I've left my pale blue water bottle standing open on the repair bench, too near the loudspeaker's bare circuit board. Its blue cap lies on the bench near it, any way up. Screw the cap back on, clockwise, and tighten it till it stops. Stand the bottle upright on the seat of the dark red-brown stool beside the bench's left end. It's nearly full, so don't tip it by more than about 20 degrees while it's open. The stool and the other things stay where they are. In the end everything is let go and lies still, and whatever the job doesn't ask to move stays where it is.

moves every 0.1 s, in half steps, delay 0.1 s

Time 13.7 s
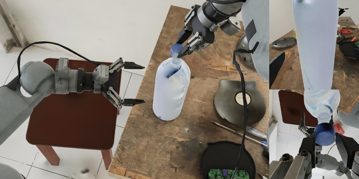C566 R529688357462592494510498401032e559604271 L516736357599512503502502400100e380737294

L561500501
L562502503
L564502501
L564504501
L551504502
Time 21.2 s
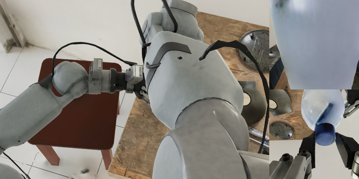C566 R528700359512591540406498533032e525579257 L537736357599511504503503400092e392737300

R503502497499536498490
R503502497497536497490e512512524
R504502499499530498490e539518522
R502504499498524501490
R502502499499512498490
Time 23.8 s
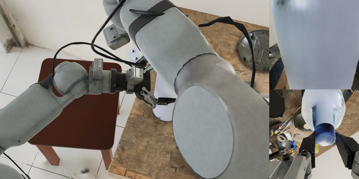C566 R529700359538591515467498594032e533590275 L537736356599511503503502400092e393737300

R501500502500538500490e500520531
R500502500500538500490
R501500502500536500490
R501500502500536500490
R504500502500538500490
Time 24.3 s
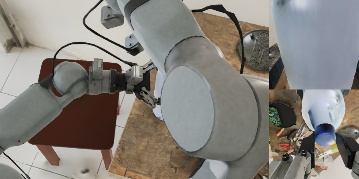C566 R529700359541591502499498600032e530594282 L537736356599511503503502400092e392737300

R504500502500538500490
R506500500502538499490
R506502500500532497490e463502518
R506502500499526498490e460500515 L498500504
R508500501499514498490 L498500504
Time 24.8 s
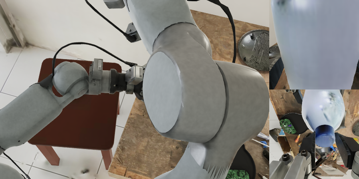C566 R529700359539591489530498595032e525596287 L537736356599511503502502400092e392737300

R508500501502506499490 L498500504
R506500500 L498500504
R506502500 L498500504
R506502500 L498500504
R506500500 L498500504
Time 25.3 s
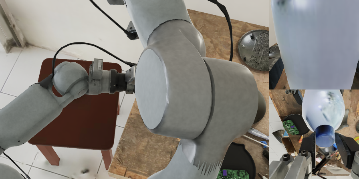C566 R529700359539591488533498595031e523596288 L537736356599511503502502400092e392737300

R506500500 L498500504
R506500500 L498500504
R506502500 L498500504
R506502500 L498500504
R506500500 L498500504
R506500500 L498500504
R506500500 L498500504
R506502500500500500526 L498500504
R506502500500500500526 L498500504
R506500500502500499523 L498500504
R500500506502500499508
R499498508
R499498508
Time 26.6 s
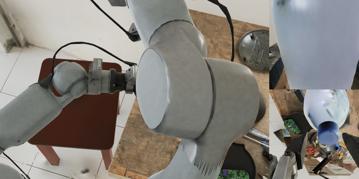C566 R531701358539591487534499594056e523596288 L537736357599511503503501400092e392737300

R499498508
R499498508
R489472512503486500500
R479446515503474500500
R486422512503470500500
R502416509503468500500 Le489490515
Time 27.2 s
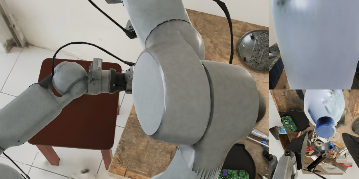C566 R529694359540591491523500597056e522593285 L537736357599511503503501400092e392736300

R511432507503476500500 L501472502e485484523
R507450505503484500500 L500446500
R501476504503490500500 L477422506502498499490
R498490504 L456398510503496495490
R495498504 L416406521507490489490
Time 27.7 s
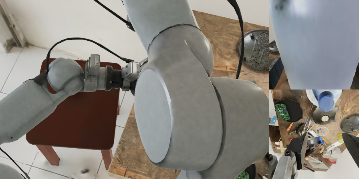C566 R531682359541591498508499600056e523588278 L531732360598517506507499400092e384734301

R497498505 L386432525507486489490
R497498505 L368460530504482492490
R497498505 L369458531504482492490
R497498505 L371452527505484491490
R497496505 L370454528508484491490
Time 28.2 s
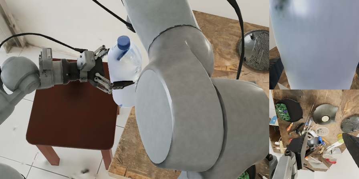C566 R531682359541591498508499600056e523588278 L501729368596517521521499402092e365731292

R497496505 L371460530508482491490
R497498505 L371464530506482492490
R497500505 L379488531505484493490
R498498504 L388512531506484492490
R498498504 L417552525505486493490
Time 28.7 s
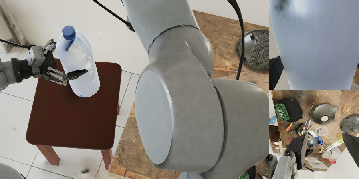C566 R531682359541591498507499600056e523588278 L465732379591515539539501408092e348725277

R498498504 L439580520503488495490
R497500503 L468596514502492493490
R497500503 L485600513504494492490e540536485
R497498503 L495602509504496492490
R497498503 L495600512502496493490
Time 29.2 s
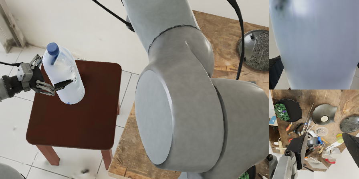C566 R531682359541591498507498600056e523588278 L454763382588515546546501411092e351728270

L496586517503496495490
L498570520505496493490
L504546517506496492490
L506530516506498492490
L510510512508500494490
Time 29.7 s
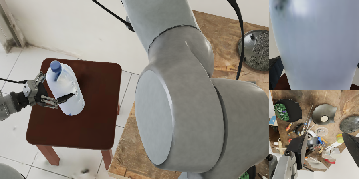C566 R531682359541591499507498600056e523588278 L451786383586516549549500413092e359734271

L514502514508500494490
L515496511506500492490
L516496510506502492490
L514490504508502494490
L511488501506500495490
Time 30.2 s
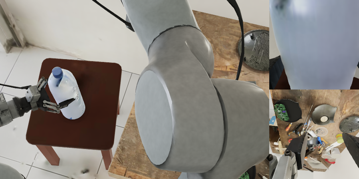C566 R530682360541591499507498600056e523588278 L450795383586515549549501413092e363736273

L506494495505500496490
L504500492
L505500493e512508493
L505500496e512508493
L503500497
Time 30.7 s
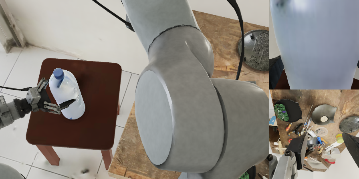C566 R530682360541591499507498600056e523588278 L451794383586512549549502413092e365737273

L505500496
L505500496
L505500496
L505500496
L505500496
L505500496
L503500497
L503500497
L503500497
L503500497
L503500497499500498514
L503500497499500498509
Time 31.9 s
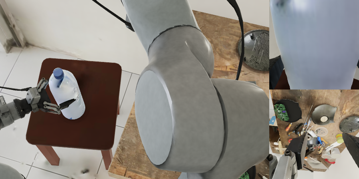C566 R530682360541591499507498600056e523588278 L451794383586512549549502413092e365737273

L503500497500500500508
L504494502
L504492502
L504492502
L505492503
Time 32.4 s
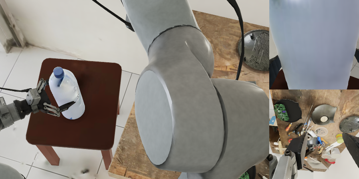C566 R530682360541591499507498600056e523588278 L450796382586513550550502413100e365737272

L484490490
L461490478
L435492466
L428488464
L429474465
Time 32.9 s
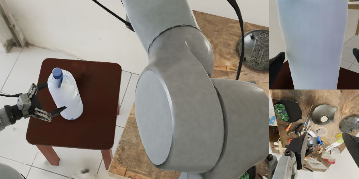C566 R530682360541591499507498600056e523588278 L441796376586513549549501413100e360735268

L433462470
L449460480e476484465
L466466487e488492473
L486474499
L497482505
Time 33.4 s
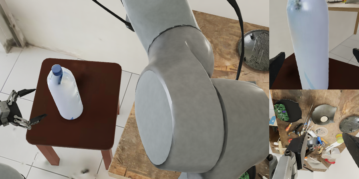C566 R530682360541591499507498600056e523588278 L428792369586513549549501413100e353731260

L501484507
L501486507
L502486509
L502486509
L502486509
L502486509
L502486509
L502490506
L501494504
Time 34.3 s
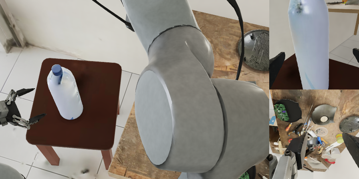C566 R530682360541591499507498600056e523588278 L428790369586512549549502413100e353730259

L500496503
L500496503
L500496503
hold
hold
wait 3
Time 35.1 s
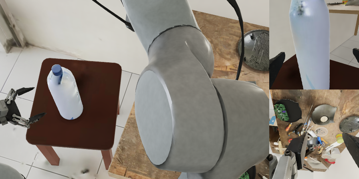C566 R530682360541591499507498600056e523588278 L428790370586512549549502413100e352730259

hold
hold
hold
hold
hold
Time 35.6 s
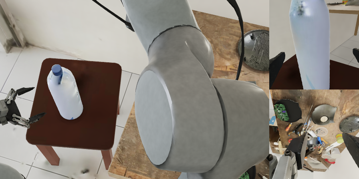C566 R530682360541591499507498600056e523588278 L428790370586512549549502413100e352730259

hold
hold
hold
hold
hold
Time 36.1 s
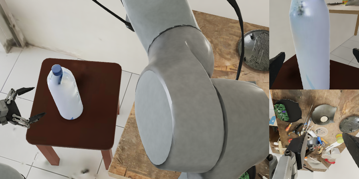C566 R530682360541591499507498600056e523588278 L428790370586512549549502413100e352730259

done
